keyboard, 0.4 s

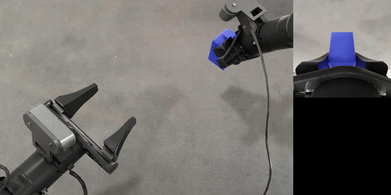R 175 621 457, -39 84 38, -72 -2 -70, 45. L -62 536 264, 68 0 73, -73 -1 68, 86. Camera 803, 0 88 47, 100 0 0

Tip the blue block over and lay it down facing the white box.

R> a50 r72 s59 k1 e1 j1 x45 L> d12 r3 w1 i1 e1 l1
